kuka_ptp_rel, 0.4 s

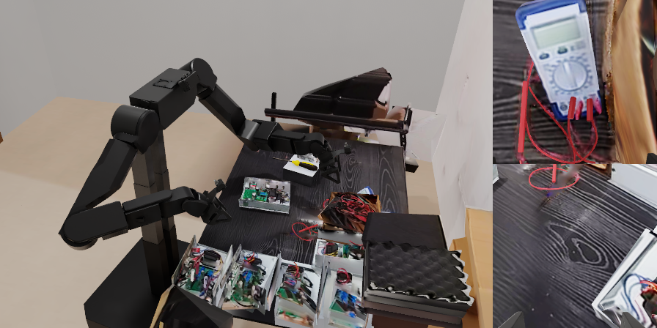R joints 1 59 26 -131 -49 -2 41, 417 -183 239, 55 56 -62, 71 -70 0, 49. L joints 36 -19 -25 78 23 30 -71, 699 262 181, 56 10 -82, 19 -98 1, 79. Torso joints 40. Base. Camera 933 -1241 1244, -32 76 -56, 92 38 0

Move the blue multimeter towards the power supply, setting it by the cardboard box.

R: GRIP(50.3)
L: PTP_REL {A1 1.61, A2 1.62, A3 -0.58, A4 -2.50, A5 -0.77, A6 0.96, A7 -0.01}
L: GRIP(80.1)
